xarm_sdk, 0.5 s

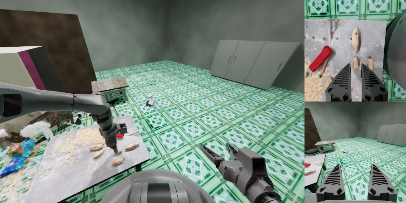R 343 -271 239, 93 0 -37, 0 -100 0, 119. L 442 264 43, 4 0 -100, -89 -45 -4, 42. Base. Camera 37 27 689, 84 0 -54, 0 -100 0
right.set_servo_cartesian([343.1, -270.9, 239.0, 179.6, -68.5, 0.3])
right.set_gripper_position(841)
left.set_servo_cartesian([442.4, 264.1, 42.8, -177.7, -1.0, -63.2])
left.set_gripper_position(294)
base.move(0.0, 0.0, 0.0)

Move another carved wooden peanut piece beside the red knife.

right.set_servo_cartesian([343.1, -270.9, 239.1, 179.6, -68.4, 0.3])
left.set_servo_cartesian([437.2, 357.3, 69.9, -177.8, -1.7, -41.4])
left.set_gripper_position(323)
